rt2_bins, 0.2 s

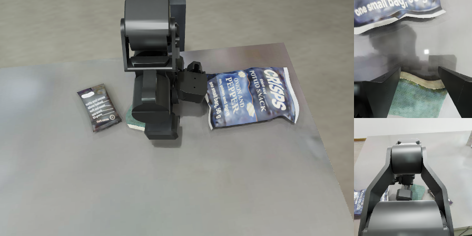R 446 27 24, 3 17 -99, 100 -9 2, 66. Camera 723 35 544, -45 1 -89, 2 100 0

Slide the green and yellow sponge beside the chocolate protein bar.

0 128 128 128 129 128 131 59
